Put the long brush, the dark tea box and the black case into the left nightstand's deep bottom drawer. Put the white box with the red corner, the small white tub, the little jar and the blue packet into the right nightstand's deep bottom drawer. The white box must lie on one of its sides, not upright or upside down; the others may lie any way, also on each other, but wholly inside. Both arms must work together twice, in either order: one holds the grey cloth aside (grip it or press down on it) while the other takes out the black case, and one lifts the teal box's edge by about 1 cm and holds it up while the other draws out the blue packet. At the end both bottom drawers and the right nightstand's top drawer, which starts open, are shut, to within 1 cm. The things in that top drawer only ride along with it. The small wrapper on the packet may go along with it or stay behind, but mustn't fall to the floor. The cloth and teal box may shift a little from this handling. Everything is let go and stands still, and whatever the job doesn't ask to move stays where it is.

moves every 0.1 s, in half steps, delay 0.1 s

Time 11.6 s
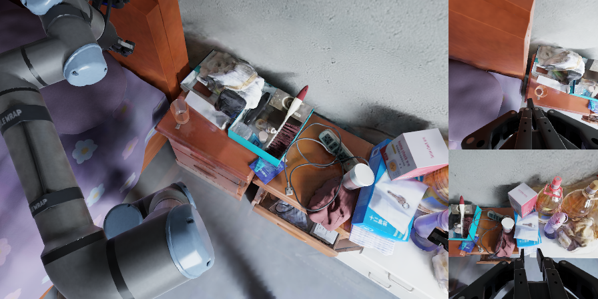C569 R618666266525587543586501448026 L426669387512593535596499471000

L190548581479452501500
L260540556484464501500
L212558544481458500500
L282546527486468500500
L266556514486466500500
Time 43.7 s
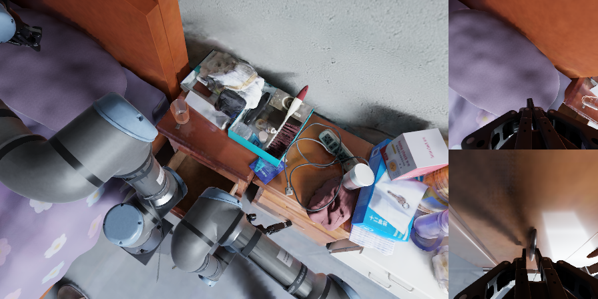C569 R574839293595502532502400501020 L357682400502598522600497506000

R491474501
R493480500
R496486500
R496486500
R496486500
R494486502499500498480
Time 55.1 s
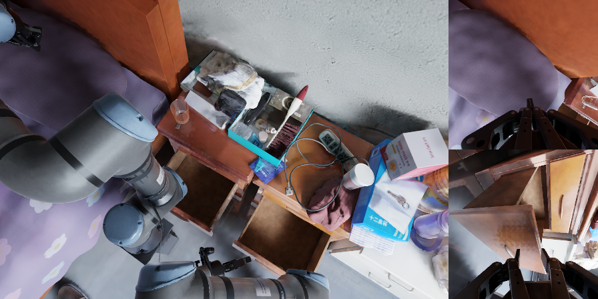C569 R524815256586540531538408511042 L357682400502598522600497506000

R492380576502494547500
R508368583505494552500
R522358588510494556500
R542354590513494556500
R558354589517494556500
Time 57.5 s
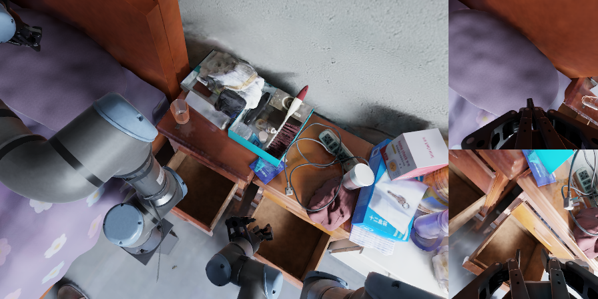C569 R535772281549575545582443505042 L357682400502598522600497506000

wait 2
R489498509499502503500
R470488541505508511500
R442472590511516524500
R423448657521528536500
R422420729530538547500
R440430698528534539500
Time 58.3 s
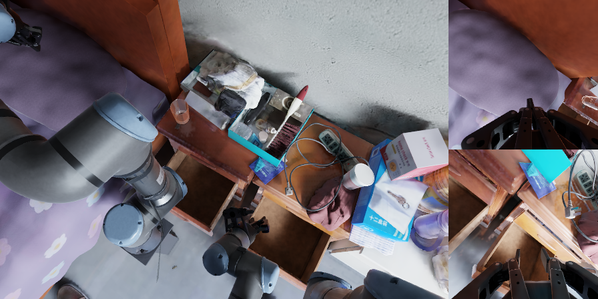C569 R530769290545577545587450498042 L357682400502598522600497506000

R468408749537540543500
R490428690528530529500
R525404741538536533500
R530424686530528524500
R569398732539536527500
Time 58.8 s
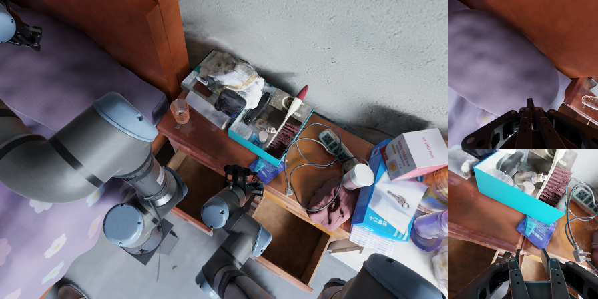C569 R525757323539577550592471474042 L357682400502598522600497506000

R560420678532528520500
R601398711539534520500
R635386720544536519500
R618408674536530515500
R629410662535530513500
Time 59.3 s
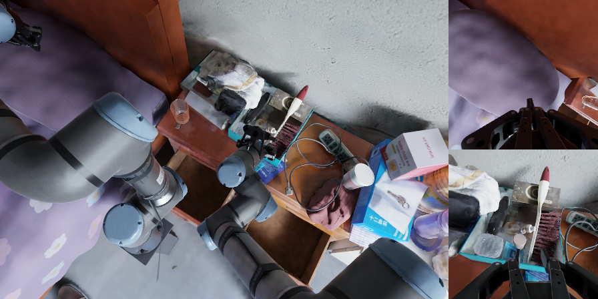C569 R536743354539572558588488455042 L357682400502598522600497506000

R609428620527524509500
R580450584519516507500
R551468553512510504500
R527484528506504501500
R511492514
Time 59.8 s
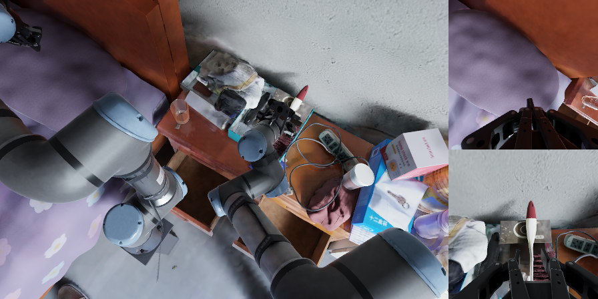C569 R551733371543566562583499444042 L357682400502598522600497506000

R504498507
R502500503
hold
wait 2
R514522522500502500500
R544560557
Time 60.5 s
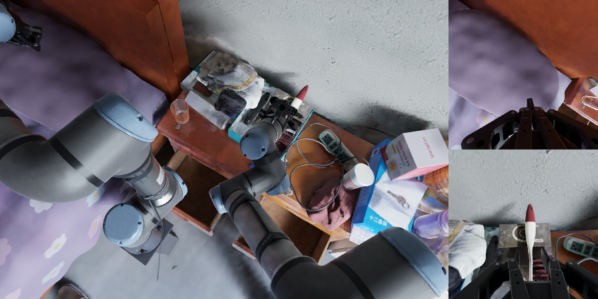C569 R552732373543565563583499444042 L357682400502598522600497506000

R560580573501504502500
R553572563
R538552544
R521530525
R509516511
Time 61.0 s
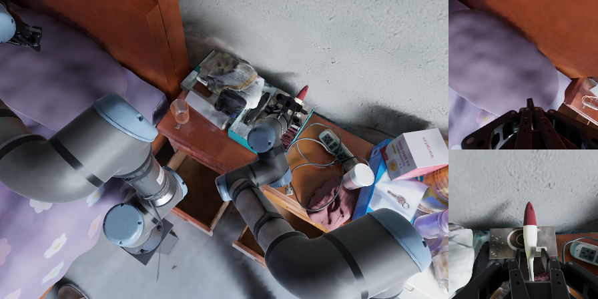C569 R559741381544565562582500443042 L357682400502598522600497506000

R503508505
R501504502
hold
hold
hold
R498502501500500500460
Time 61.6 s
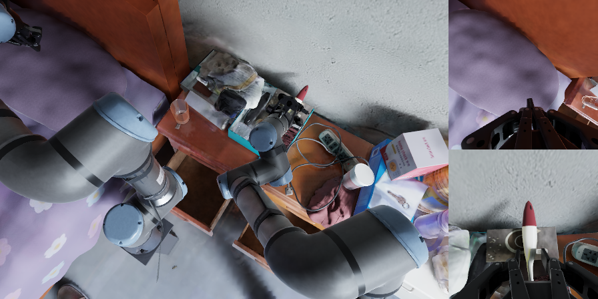C569 R560742382544565562582500442042 L357682400502598522600497506000

R498500501500500500460
R498500501500500500460
hold
R497500499500500500468
R497500499500500500478
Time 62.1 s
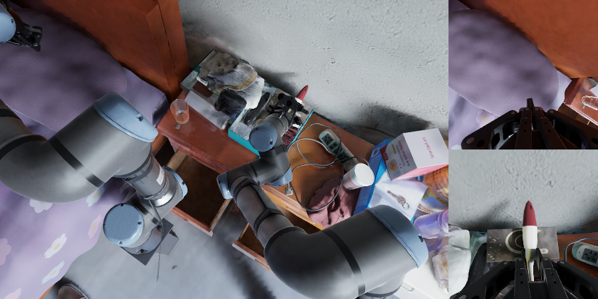C569 R560742382544565562582500442022 L357682400502598522600497506000

R499500498500500500478
R499500498500500500478
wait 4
R502490496
R505480492
R502448489
R502418489
R500388488
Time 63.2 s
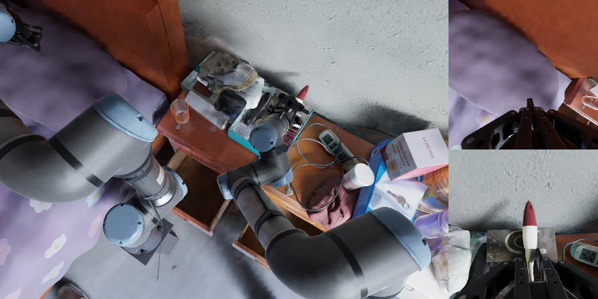C569 R560740381544565562582500442022 L357682400502598522600497506000

R495366489
R493350490
R492342488
R495344489
R495350489
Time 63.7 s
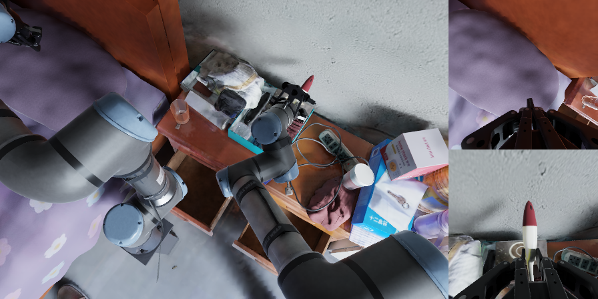C569 R560721379544565562582500443022 L357682400502598522600497506000

R497388492
R498422494
R499454498
R500474500
R500484500
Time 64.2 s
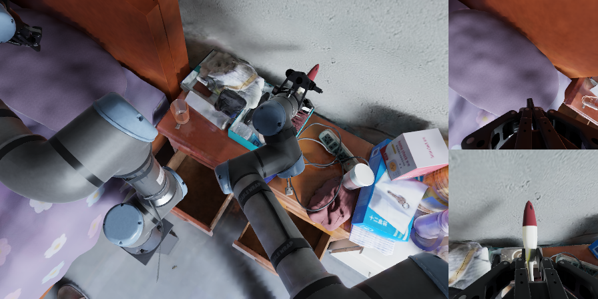C569 R559707378544565562582500443022 L357682400502598522600497506000

R500490500
R501492502
R501494502
R501494502
R501494502
R501494502
R501494502
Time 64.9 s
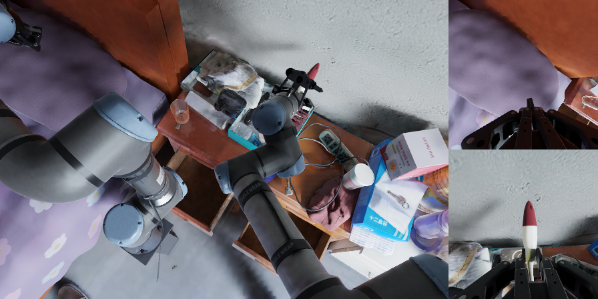C569 R559706378544565562582500442022 L357682400502598522600497506000

R501496502
hold
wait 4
R497506495
R484518482499492503490
R464538463498482508490
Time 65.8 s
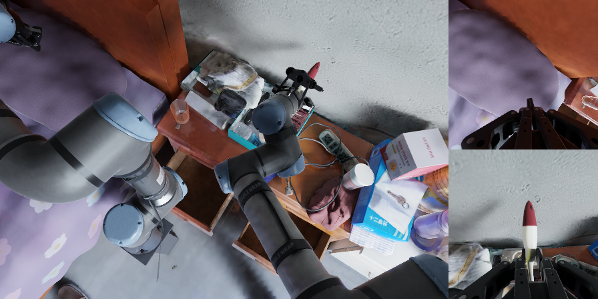C569 R559705378544565562582500442022 L357682400502598522600497506000

R440560437497470514490
R417580408499458520490
R400592379499446524490
R388598349503436527490
R383598319504428528490
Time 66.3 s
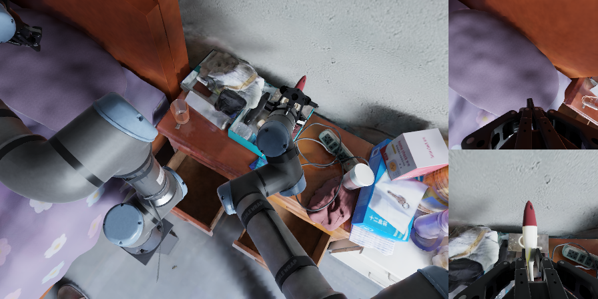C569 R550714368528568568590506456022 L357682400502598522600497506000

R382590293509422528490
R390580271510418527490
R419556319509436521490
R429544310512436518490
R440532308514438517490
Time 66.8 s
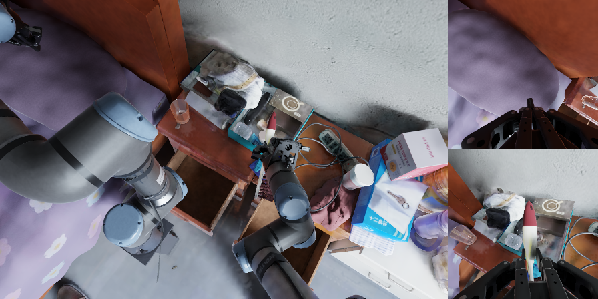C569 R534727339491567574598520493022 L357682400502598522600497506000

R447524296515436516490
R456516300515440516490
R467510321514448515490
R477506362512460511490
R485504407507474507490
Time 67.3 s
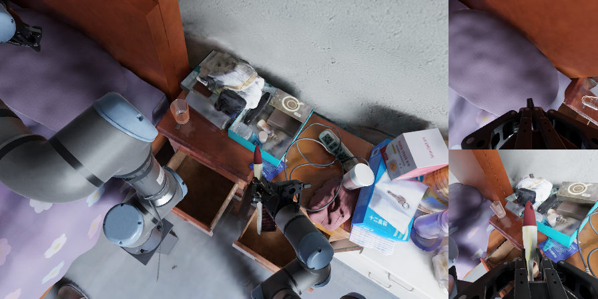C569 R526730311464559572593528524022 L357682400502598522600497506000

R491502446505484504490
R495502470501492502490
R497502485
R497502492
R498502494
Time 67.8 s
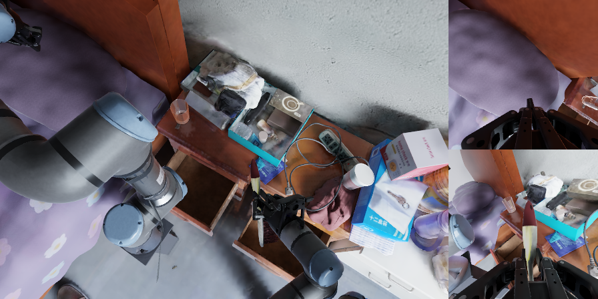C569 R525730303456557570590529533022 L357682400502598522600497506000

R498502497
R498502497
R498502497
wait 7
R495502503502496499490
R479506511502490496490
R455516522504480488490
R426528536505468482490
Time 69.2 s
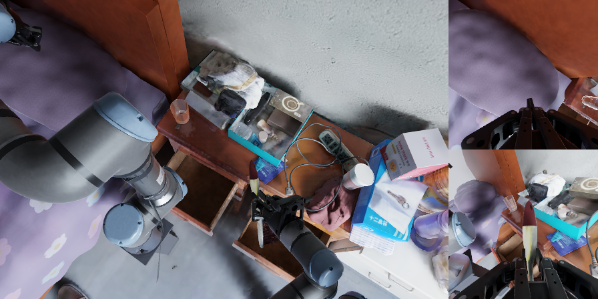C569 R524731302455557569589529535022 L357682400502598522600497506000

R395544547508456476490
R364562555511444469490
R341584560514432467490
R322606560518422465490
R311630558520416465490
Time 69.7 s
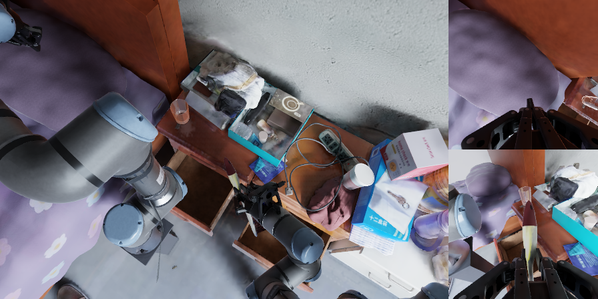C569 R508738309447561559581515556022 L357682400502598522600497506000

R306654550522410467490
R306674540525408469490
R354640525519428478490
R362650515520428480490
R370660506521428484490
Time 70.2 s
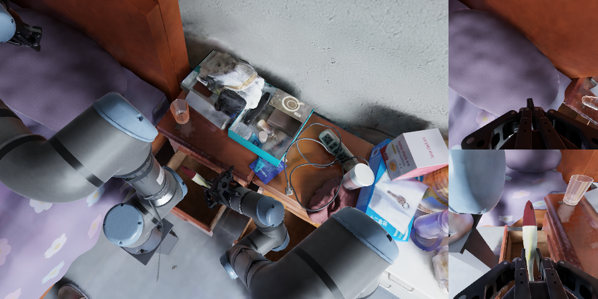C569 R480760316436565540550496587022 L357682400502598522600497506000

R371676496523424485490
R377684487524424489490
R390680478523428492490
R409664473521438496490
R428638473518448498490
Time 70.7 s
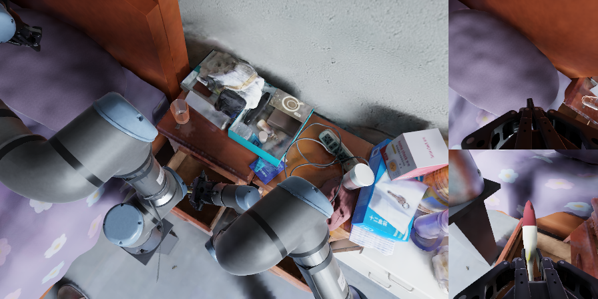C569 R462785315429567521513484598022 L357682400502598522600497506000

R450604478513462499490
R469568485509476499490
R483540492506486498490
R492522495503492501490
R496510498
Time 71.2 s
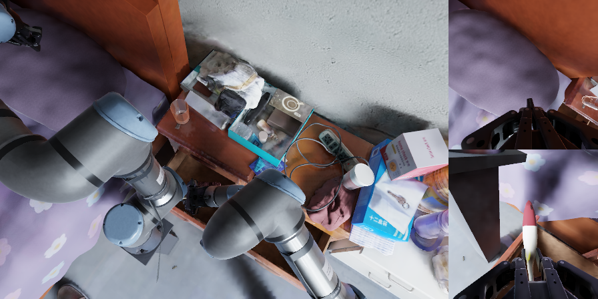C569 R454799312426566512495477597022 L357682400502598522600497506000

R497506499
hold
hold
hold
hold
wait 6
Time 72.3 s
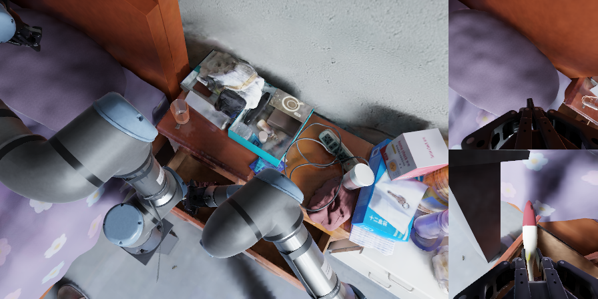C569 R454800312426566511493477597022 L357682400502598522600497506000

R500516512500504496490
R498562542499510484490
R501626583497518469490
R507692622495526451490
R519742647495532437490
R520702618497526447490
R532712620498526442490
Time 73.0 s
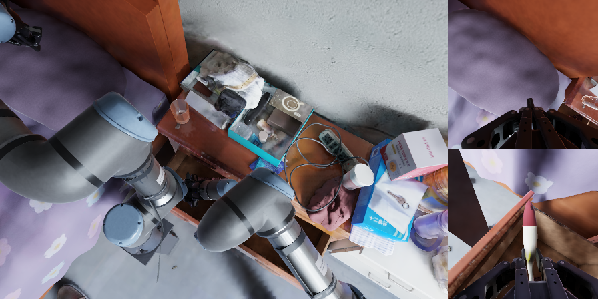C569 R454820325440578516499479598022 L357682400502598522600497506000

R545706609500524441490
R551696601500522441490
R548662581501518450490
R535610554500512464490
R522566531500508478490
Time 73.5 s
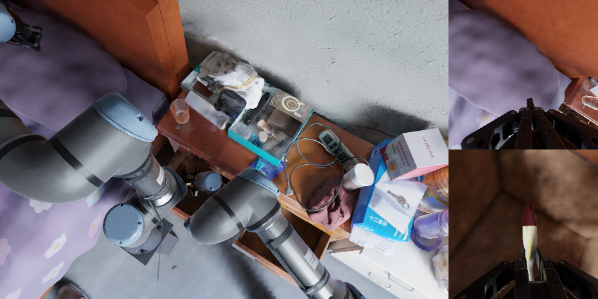C569 R460850342467592522505479598022 L357682400502598522600497506000

R511534517500504488490
R504516507498502494490
R502508503
hold
hold
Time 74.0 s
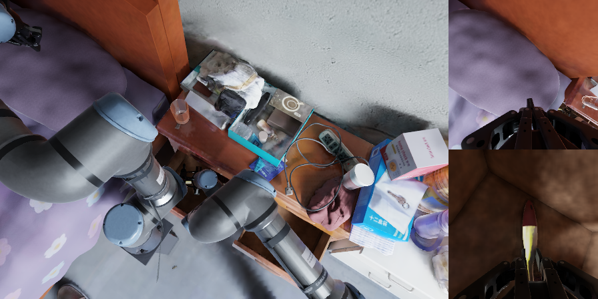C569 R462856345474594522506479598022 L357682400502598522600497506000

hold
hold
hold
hold
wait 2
R501500497500500500540
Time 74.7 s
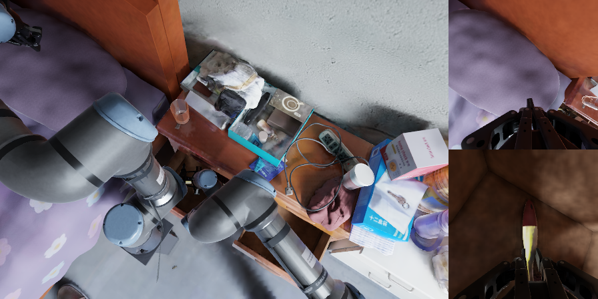C569 R462856345475594522506479598022 L357682400502598522600497506000

R501500497500500500540
R501482490503504498540
R504464483505506497540
R505432471510512493540
R505400463513516491540
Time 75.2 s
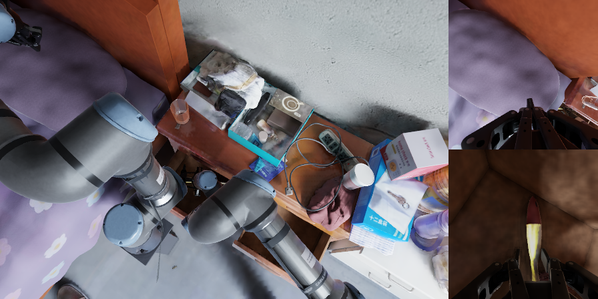C569 R463856343476594522507479597050 L357682400502598522600497506000

R514372448518522491530
R524352437520526490526
R533338429523528492523
R528370444520522494512
R533366441520524494500
